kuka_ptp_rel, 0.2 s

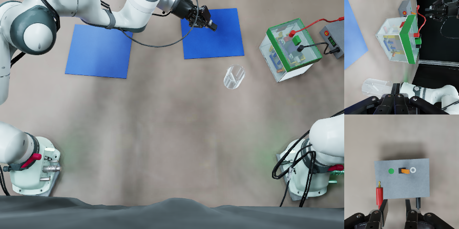R joints -5 12 -16 -120 3 131 44, 535 -735 176, -1 0 -100, -94 -35 1, 32. L joints -20 53 -34 -80 -58 134 25, 468 -158 201, -33 -87 -36, -12 -34 93, 0. Camera -172 1 1146, 29 0 -96, 1 -100 1

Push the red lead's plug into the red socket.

R: PTP_REL {A1 0.38, A2 1.61, A3 0.21, A4 1.63, A5 0.51, A6 -0.09, A7 0.45}
R: GRIP(32.0)
L: GRIP(0.1)
